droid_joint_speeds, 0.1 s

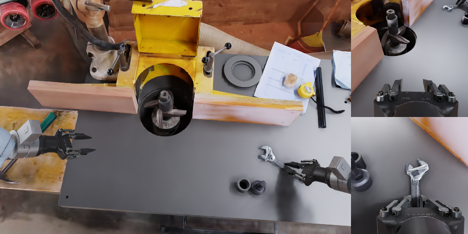R joints -135 -8 71 95 56 -3 -34, 437 -334 13, 35 54 -77, 84 -54 0, 19. L joints 139 -2 -102 -98 -48 19 60, 431 342 150, 30 -59 -75, -89 -45 0, 44. Camera 133 45 1064, 41 3 -91, 7 -100 0

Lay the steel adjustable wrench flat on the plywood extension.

[0.36, 0.29, 0.16, 0.21, -0.18, -0.44, -0.31, 1.00, 0.00, 0.00, 0.00, 0.00, 0.00, 0.00, 0.00, 0.57]
